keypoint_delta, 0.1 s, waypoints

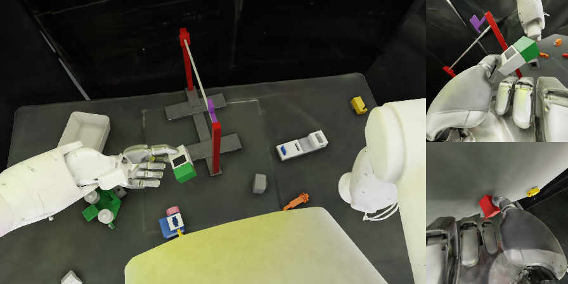R 501 779 265, 19 87 46, -93 0 38, 26, tips -49 -79 198, -46 -112 198, -27 -77 97, -7 -79 92, 11 -86 82. L -84 621 251, 96 -27 4, 28 95 -11, 25, tips -47 76 195, -48 112 195, -27 78 98, -5 80 94, 13 86 84. Camera 800, 0 91 42, 100 0 0

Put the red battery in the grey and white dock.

R501491499475499510522499491r500500500 L500500500494476503508524497t500500500i500500500r500500500
